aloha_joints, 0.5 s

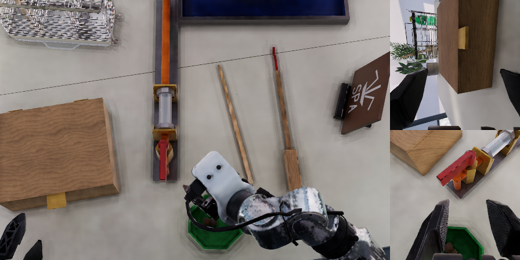R joints -30 -33 16 -36 93 74 -48, 267 -27 95, 61 49 -63, 61 -79 -2, 41. L joints 48 60 24 -22 26 -22 -1, 221 244 95, 88 -33 -35, -37 -1 -93, 81. Camera 72 8 930, 32 -5 -95, -16 -99 0
[0.846, 1.048, 0.414, -0.393, 0.454, -0.378, -0.014, 0.98, -0.530, -0.573, 0.287, -0.631, 1.625, 1.285, -0.838, 0.50]

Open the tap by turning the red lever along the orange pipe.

[0.846, 1.048, 0.414, -0.393, 0.454, -0.378, -0.014, 1.00, -0.321, -0.747, 0.142, -0.823, 1.416, 1.172, -0.518, 1.00]
